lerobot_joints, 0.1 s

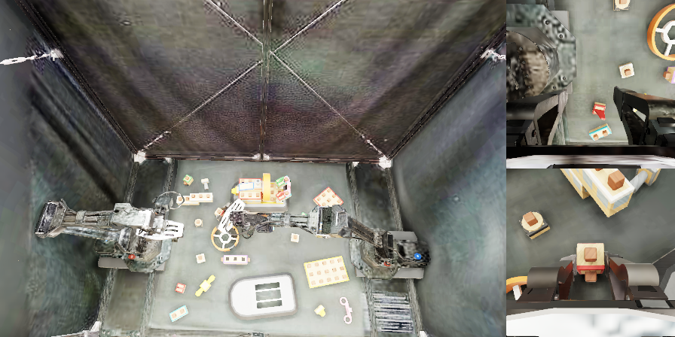R joints -9 45 -21 -28 30 -138, 149 174 33, 32 55 -77, 87 -50 0, 30. L joints 1 -44 43 0 90 -90, -2 334 199, -1 0 -100, 0 -100 0, 53. Camera -219 19 1228, 44 2 -90, 3 -100 0
{"right_j1.pos": -9.0, "right_j2.pos": 45.3, "right_j3.pos": -20.8, "right_j4.pos": -28.4, "right_j5.pos": 29.7, "right_j6.pos": -138.1, "right_grip.pos": 57, "left_j1.pos": 1.4, "left_j2.pos": -43.8, "left_j3.pos": 43.0, "left_j4.pos": -0.4, "left_j5.pos": 90.3, "left_j6.pos": -89.6, "left_grip.pos": 100}

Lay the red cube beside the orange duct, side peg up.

{"right_j1.pos": -8.8, "right_j2.pos": 45.2, "right_j3.pos": -20.8, "right_j4.pos": -28.4, "right_j5.pos": 29.7, "right_j6.pos": -138.1, "right_grip.pos": 0, "left_j1.pos": 1.4, "left_j2.pos": -43.8, "left_j3.pos": 43.0, "left_j4.pos": -0.4, "left_j5.pos": 90.3, "left_j6.pos": -89.6, "left_grip.pos": 100}
